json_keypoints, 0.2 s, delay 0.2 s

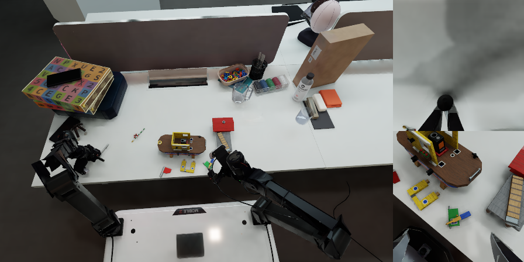R 208 -141 122, 58 44 -69, 59 -81 -1, 88. L 342 422 14, 31 -19 -93, 52 85 0, 6. Camera -124 -36 981, 50 -3 -87, -7 -100 -1
{"right": {"points": [138.6, -193.1, 204.3, 176.6, -97.3, 122.6, 240.4, -184.2, 121.5]}, "left": {"points": [304.5, 445.1, 125.8, 349.1, 433.3, 14.3, 335.3, 410.7, 14.2]}}

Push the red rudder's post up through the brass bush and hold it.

{"right": {"points": [138.5, -193.0, 204.2, 176.4, -97.1, 122.5, 240.2, -184.0, 121.2]}, "left": {"points": [304.9, 444.4, 125.7, 352.9, 439.6, 13.9, 331.5, 404.1, 13.9]}}
